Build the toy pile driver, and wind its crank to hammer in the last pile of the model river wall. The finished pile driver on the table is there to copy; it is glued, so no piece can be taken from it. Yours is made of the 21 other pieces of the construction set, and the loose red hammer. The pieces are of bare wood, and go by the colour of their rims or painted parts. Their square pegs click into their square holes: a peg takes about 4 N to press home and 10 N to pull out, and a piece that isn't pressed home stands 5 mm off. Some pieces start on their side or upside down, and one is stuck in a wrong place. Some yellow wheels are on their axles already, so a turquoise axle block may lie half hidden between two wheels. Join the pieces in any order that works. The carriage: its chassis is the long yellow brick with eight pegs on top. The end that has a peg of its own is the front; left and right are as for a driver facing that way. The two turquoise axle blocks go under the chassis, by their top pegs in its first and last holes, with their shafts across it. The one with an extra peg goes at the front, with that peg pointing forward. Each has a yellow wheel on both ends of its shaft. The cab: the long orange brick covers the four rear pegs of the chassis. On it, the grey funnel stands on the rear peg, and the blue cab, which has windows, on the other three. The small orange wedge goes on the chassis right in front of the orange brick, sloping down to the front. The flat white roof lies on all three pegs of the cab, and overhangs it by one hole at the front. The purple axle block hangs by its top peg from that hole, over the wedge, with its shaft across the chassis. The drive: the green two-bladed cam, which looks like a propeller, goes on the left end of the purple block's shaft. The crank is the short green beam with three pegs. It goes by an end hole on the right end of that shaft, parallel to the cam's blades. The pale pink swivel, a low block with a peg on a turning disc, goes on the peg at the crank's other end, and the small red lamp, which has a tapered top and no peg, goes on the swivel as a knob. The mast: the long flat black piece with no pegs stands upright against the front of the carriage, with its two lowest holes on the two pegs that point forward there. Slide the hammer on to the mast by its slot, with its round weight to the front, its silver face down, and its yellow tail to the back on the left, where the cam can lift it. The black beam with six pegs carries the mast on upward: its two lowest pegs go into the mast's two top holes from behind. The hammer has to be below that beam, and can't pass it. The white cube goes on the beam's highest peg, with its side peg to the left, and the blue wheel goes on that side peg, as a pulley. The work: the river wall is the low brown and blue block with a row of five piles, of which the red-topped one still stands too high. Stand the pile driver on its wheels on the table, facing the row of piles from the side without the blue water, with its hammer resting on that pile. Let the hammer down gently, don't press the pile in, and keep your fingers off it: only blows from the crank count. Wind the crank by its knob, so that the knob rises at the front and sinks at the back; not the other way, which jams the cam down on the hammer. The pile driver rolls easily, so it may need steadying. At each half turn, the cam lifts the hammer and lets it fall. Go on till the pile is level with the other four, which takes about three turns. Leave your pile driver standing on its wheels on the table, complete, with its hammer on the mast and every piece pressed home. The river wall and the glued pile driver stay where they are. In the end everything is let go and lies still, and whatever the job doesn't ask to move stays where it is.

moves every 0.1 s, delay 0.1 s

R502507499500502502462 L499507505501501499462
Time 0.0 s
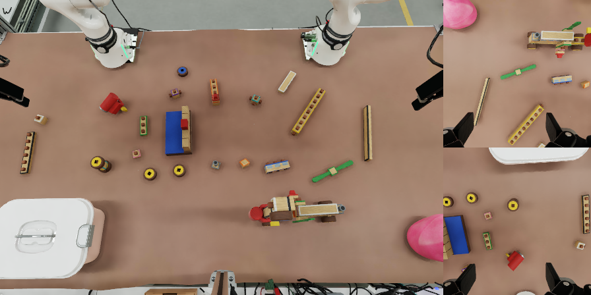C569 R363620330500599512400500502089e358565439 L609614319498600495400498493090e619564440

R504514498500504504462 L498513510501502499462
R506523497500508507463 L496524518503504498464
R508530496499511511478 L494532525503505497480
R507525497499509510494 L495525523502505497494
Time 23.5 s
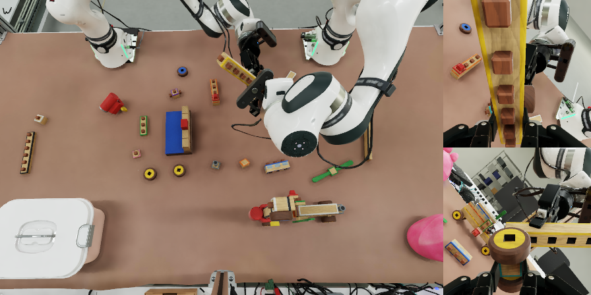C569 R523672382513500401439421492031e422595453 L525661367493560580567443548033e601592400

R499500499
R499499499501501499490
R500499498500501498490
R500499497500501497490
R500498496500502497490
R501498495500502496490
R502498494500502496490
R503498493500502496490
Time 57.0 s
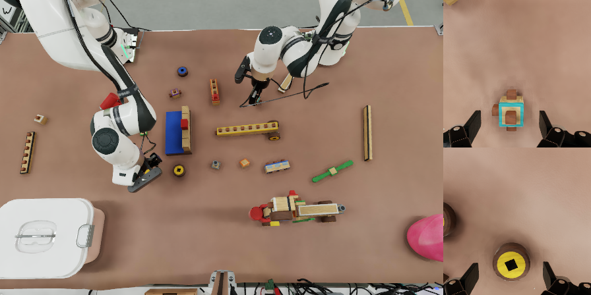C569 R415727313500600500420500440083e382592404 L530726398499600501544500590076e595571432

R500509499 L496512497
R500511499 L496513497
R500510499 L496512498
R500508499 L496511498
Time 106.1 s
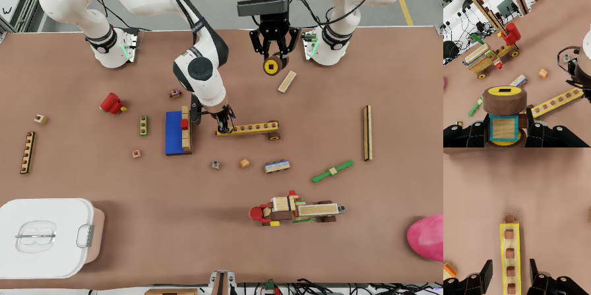C569 R495712359519598501500499600052e407588429 L530637368510581442416538538043e613565485

R503506497
R503505496
R503503497
R502501497
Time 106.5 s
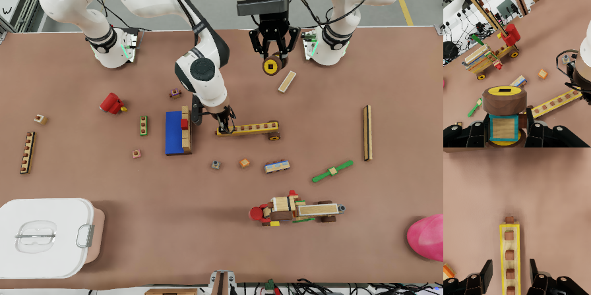C569 R496714359518598500499500600052e408589429 L530636367510581442416538538043e613565485

hold
hold
R499498501
R498499502
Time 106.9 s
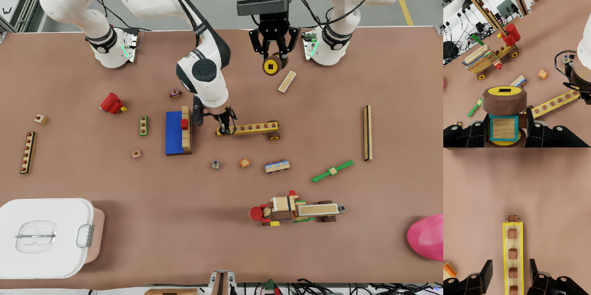C569 R497714358518598499499501600052e409590429 L530636367510581442416538538043e613565485

R498499502
R498499502
R498499502
R498499502
R498499502
R499499502
R499499502
R499499501
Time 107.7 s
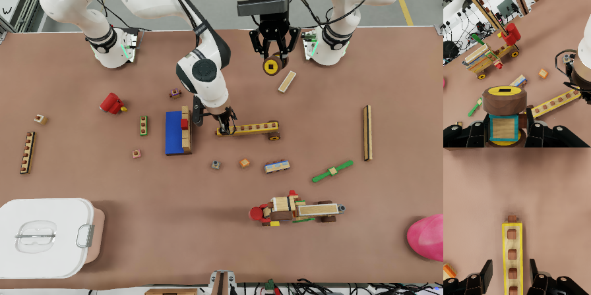C569 R496714358518598500499500600052e409590429 L530636368510581442416538538043e613565485

R499498501
R500503501500500500512
R501508501500500500512
R502515501500500500512
R503522501
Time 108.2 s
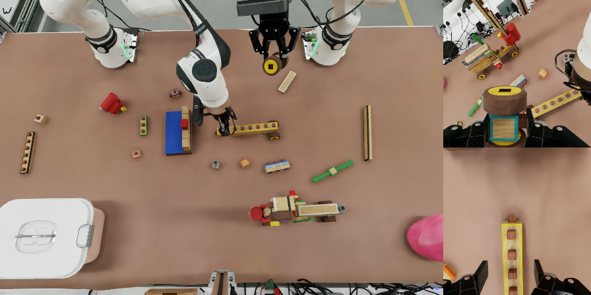C569 R496714358518598500499500600064e409591429 L530636368510581442416538538043e613565485

R505527500
R508529499
R510523498
R512520497
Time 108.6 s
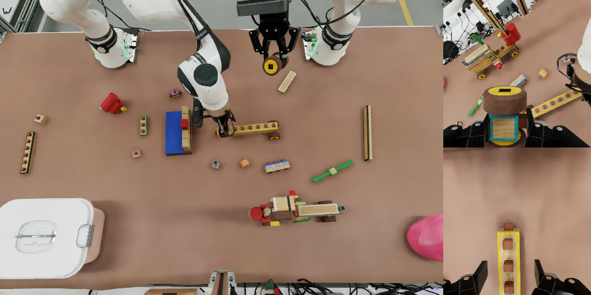C569 R495721359515599501499499600064e410593428 L530636368510581442416538538043e613565485

R513517496
R513516496
R513514496
R512514497
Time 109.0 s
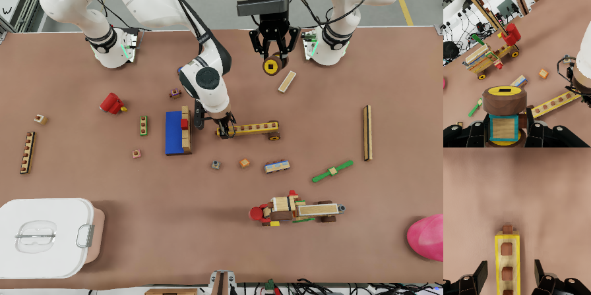C569 R495724359515599501499500600064e412595427 L530636368510581442416538538043e613565485

R512515497
R512514497
R512513497500501497500
R512511497500501497500
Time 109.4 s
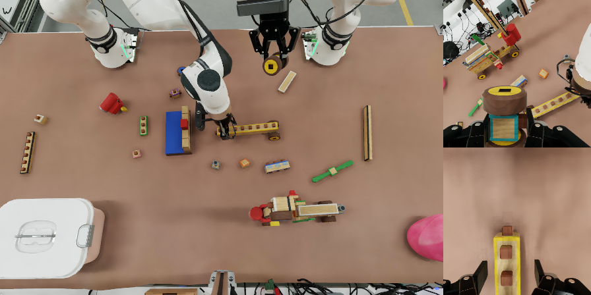C569 R496726359515599500499500600064e413596427 L530636368510581442416538538043e613565485

R512509497500501497500
R511508498500501497500
R510507498500501497500
R510506498500501497500
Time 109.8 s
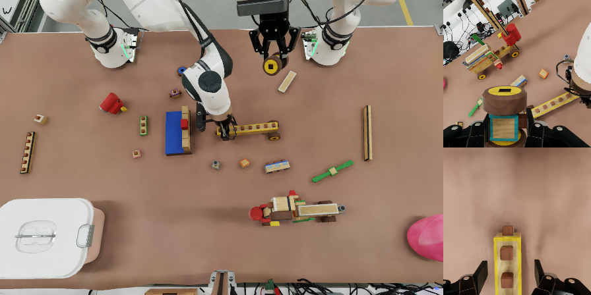C569 R496727359515599500499500600064e413597426 L530636368510581442416538538043e613565485

R510506498500501497500
R509505499500501497500
R507505499
R504503499
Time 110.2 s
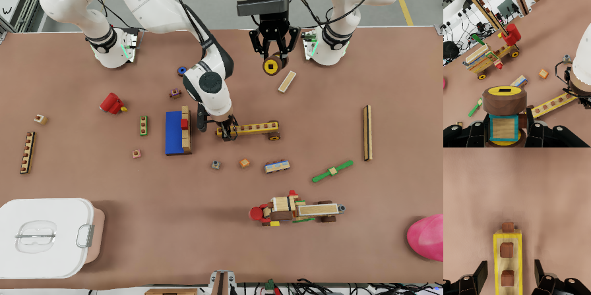C569 R498728358516599500499500600064e414598426 L530636368510581442416538538043e613565485

hold
hold
R499498500
R499498501
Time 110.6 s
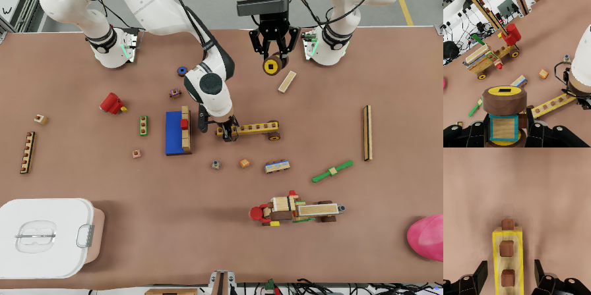C569 R499729358517599500500500600064e415599426 L530636368510581442416538538043e613565485

R498498501
R498498501
R498498501
R498498501
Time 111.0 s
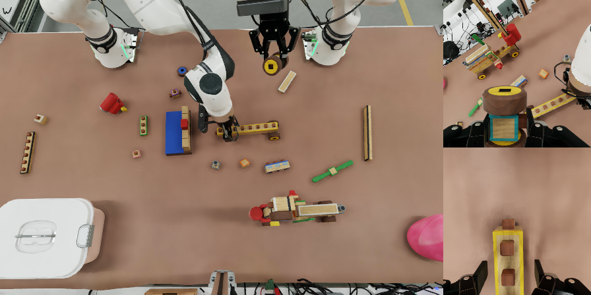C569 R499729358517599500499500600064e415599426 L530636368510581442416538538043e613565485

R498498501
R498498501
R498498501500500500460
R498498501500500500460
R498499501500500500460
R498499501500500500460
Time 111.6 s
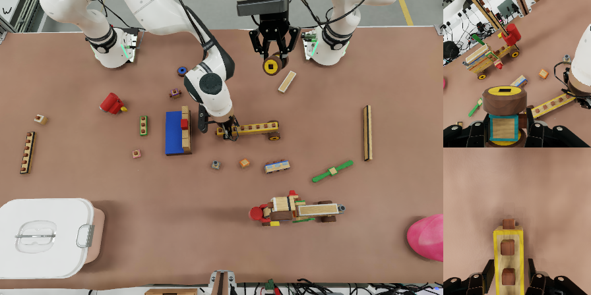C569 R499729358517598500499500600032e415599426 L530636368510581442416538538043e613565485

R498500501501500500467
R498500501501500500467
R498500501500500500467
R498500501
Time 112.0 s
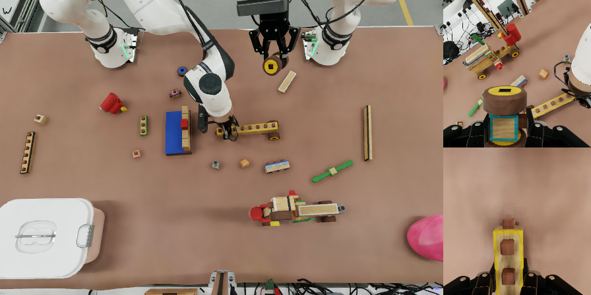C569 R499729358517598500499500600033e414599426 L530636368510581442416538538043e613565485

R499500501
hold
hold
hold
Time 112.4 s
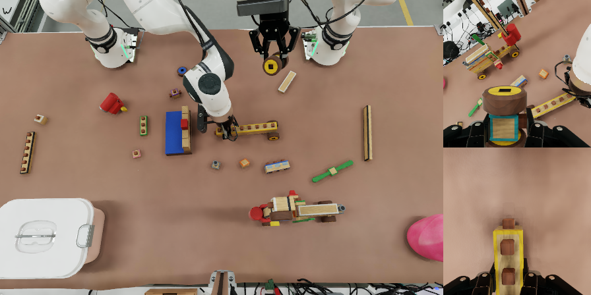C569 R498729358517598500499500600033e414599426 L530636368510581442416538538043e613565485

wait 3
R501495501 L496500504503500500490
R501491501 L491501508505501500490
R501483500 L484500520511502500490
R501475500 L477501531516503500490
R500471500502500500490 L473501542520505501490
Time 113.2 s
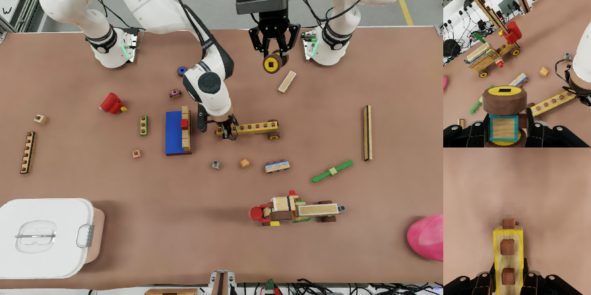C569 R499727358518598500499500600033e414598426 L530635370512582444416539538043e613565485

R498470502505499500490 L471500547522506502490
R496472501506499500490 L473500547522507503490
R494474500508498499490 L474499548520507503490
R495475500509498498490 L475499548519508503490
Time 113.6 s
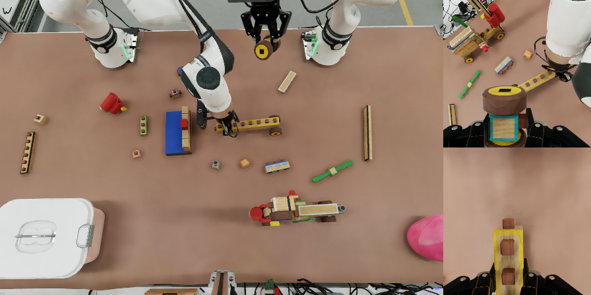C569 R499720359519598503498497600033e411594427 L524634382511590457417532546043e613564483

R496476501511498497490 L475499550518508504490
R499481500509498497490 L480500538515507504490
R500481501509498497490 L478500537513508504490
R499480502510498496490 L475501539512509505490
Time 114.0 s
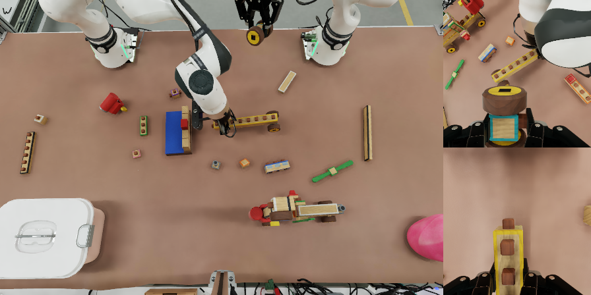C569 R496713360521597513496488599033e407591425 L519632396508594468419525554043e615564482

R499478504511498496490 L471501545512510505490
R499481502509498497490 L475501537510508504490
R498479502510498496490 L471503535506509505490
R497477503512498496490 L466505534504510506490
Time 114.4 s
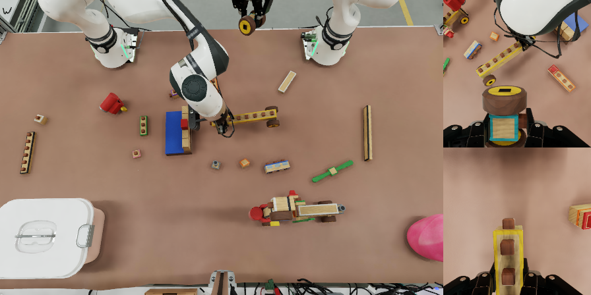C569 R494709362523595522493479598033e404590423 L513631405504596472422521560043e616564483

R496476504513497495490 L461507536502511507490
R492471505515497494490 L454510533497511508490
R490467506517496493490 L451513529493511509490
R492473504514497494490 L462514520494508507490
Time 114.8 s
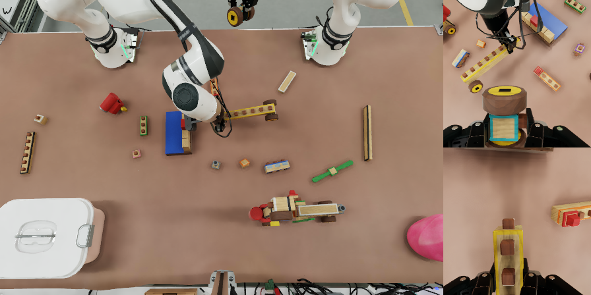C569 R492703365527589536488466593033e401589421 L502632414495594467428519566043e616565484

R491471505515497494490 L465516510489507507490
R490470508517497493490 L465516503485507507490
R488467511520496492490 L464517498483507508490
R486464510522496491490 L466518497482506507490
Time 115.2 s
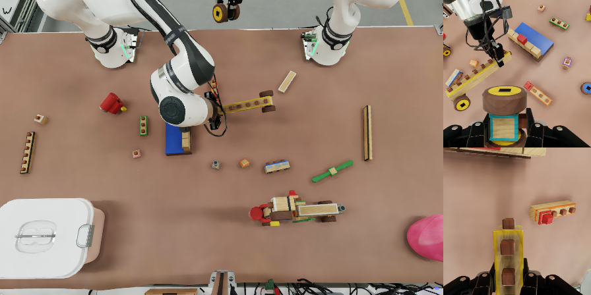C569 R488696368530582548483455587033e397588418 L493634417488589456431524568043e615565486

R485464508523496490490 L471517494483505506490
R486465507523496490490 L474515491484504506490
R487468506524496490490 L477513490485504505490
R488471506524496490490 L479512489486504505490
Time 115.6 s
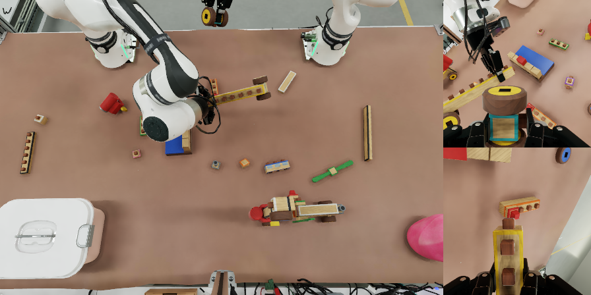C569 R482685374535566566474439575033e392588414 L484639416481578441432533566043e611566488

R488473505525496490490 L481511489486503505490
R488474504525496490490 L483509489486503504490
R488474504526496489490 L485508488485502504490
R487474503526496489490 L487506486484501504490
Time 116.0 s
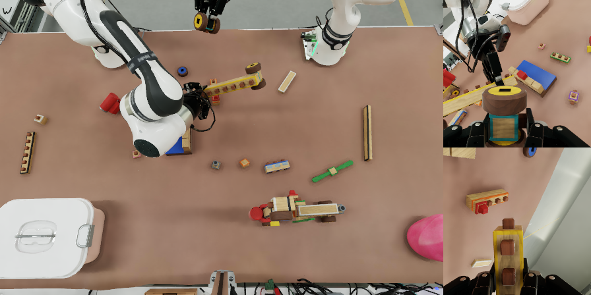C569 R477675379538541583463425554033e389593407 L477643414475569432433539563043e605568490

R487474503526496489490 L488504484482501504490
R486474502527496489490 L489503483480501504490
R485473502527496489490 L488504481478501504490
R484472502527496489490 L487504478477500504490
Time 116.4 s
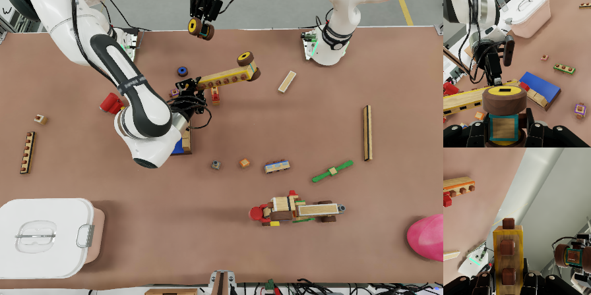C569 R473668382538518591454419536033e386598402 L473645411472560425433544560043e599572495

R483472503526496489490 L487504475476500504490
R483473502524497490490 L488503474476500504490
R487479500518497493490 L490499479480500504490
R488482499515498495490 L492496481483500503490
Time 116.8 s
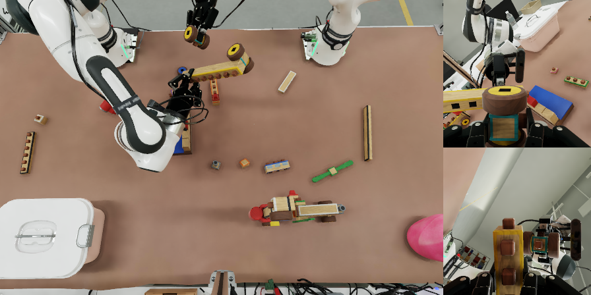C569 R469659385536492593444419515033e384603397 L469649406471545416432551552043e590581505

R489483500513498496490 L493493485486501503490
R489483500513498497490 L492491486488501503490
R490487499511498498490 L493491488491501503490
R491490498509498499490 L493491489493501503490
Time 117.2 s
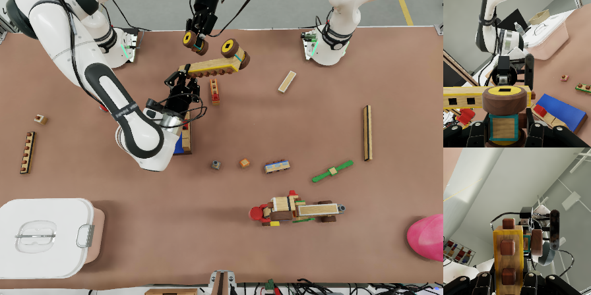C569 R467655387534480592439421506033e383605396 L468651402471536411431556545043e585590512

R492492497508499499490 L492492489495502502490
R492492497508499500490 L492493489496502502490
R492492497508499500490 L492494488496502502490
R492492497508499500490 L493494488496502502490
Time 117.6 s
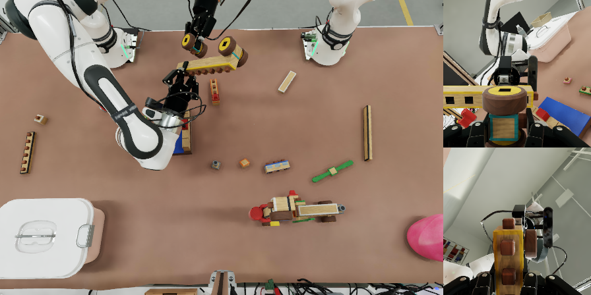C569 R465652387533475591437422502033e382605395 L467651399471534411431557544043e582592513

R493494496506499500490 L493493491496501502490
R494495496505499501490 L494492494496501502490
R495496495504499501490 L495491497496501503490
R495496495504499501490 L495491498496502503490
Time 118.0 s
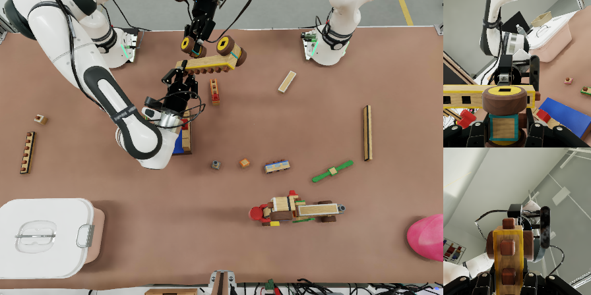C569 R465652388533473590437423500033e382605395 L466652398471534411431557544043e580593512

R495497495504498501490 L496491498496501502490
R495497495504498501490 L496491497496501502490
R496498495504499501490 L497491497496501502490
R498500495503499501490 L498492497497501502490
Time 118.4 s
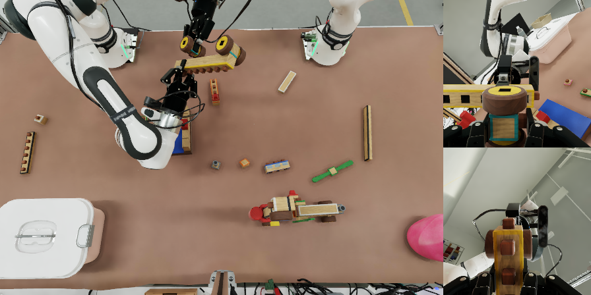C569 R464651388532472590436423498033e382605395 L465652398470532410431557544043e580594513

R499501496 L500494497
R500501497 L501496498
R501500498 L502499499
R502500499 L503501500
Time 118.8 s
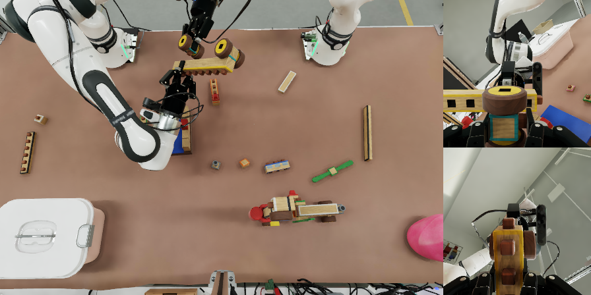C569 R463651387532469590437422496033e381606394 L465649397469529409430558542043e579597514

L502502501
L502503501
L502503501
L502503501
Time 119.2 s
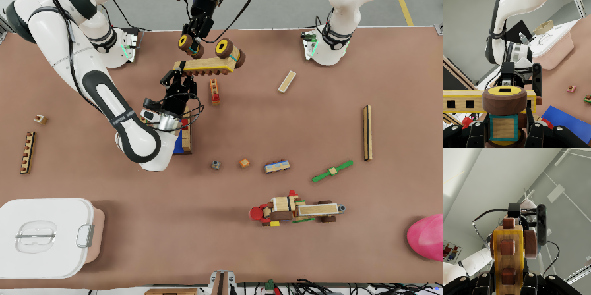C569 R464651386532470590437422496033e381607394 L465649397469529409430557542043e579597515

L502503501
L502503501
L502503502
L501502502
L501502502
L501501502
L501501502
L501501502
hold
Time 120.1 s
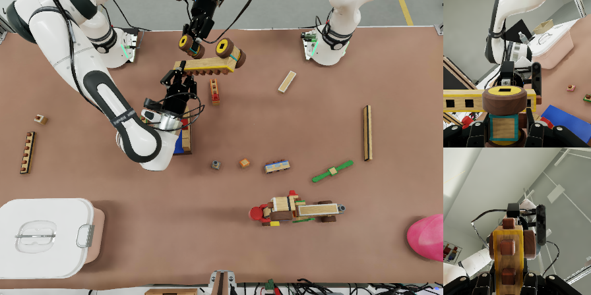C569 R464651386532470590437422496033e381607394 L465650397469529410430557543043e579597515

hold
hold
hold
hold
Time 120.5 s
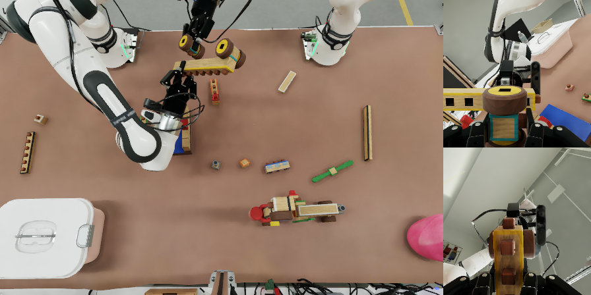C569 R464651386532470590437422496033e381607394 L465650397469530410430556543043e580596514

hold
hold
hold
hold
L498501499
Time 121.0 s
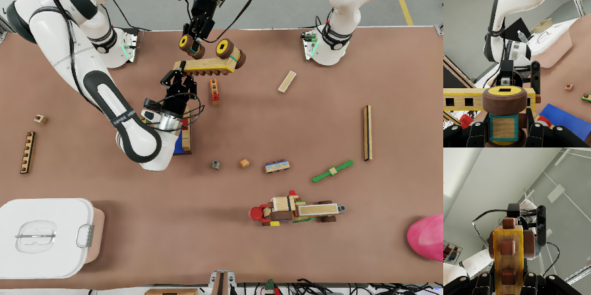C569 R464651386532470590437422496033e381607394 L465650397469530410430556543043e580596514

L497502499
L495503499
L493504499
L492505499
L490505499
L489505498
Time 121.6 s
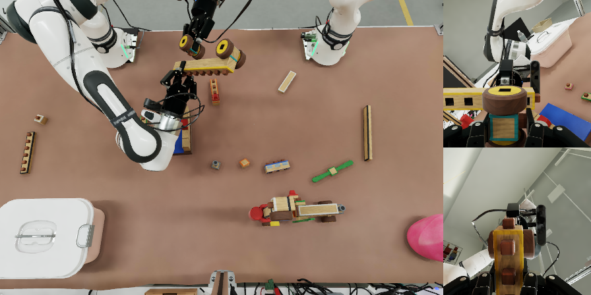C569 R464651386532470590437422496033e381607394 L465650398469531410430557544043e580596514

L487505497498500501490
L486505497
L486505496
L486504496
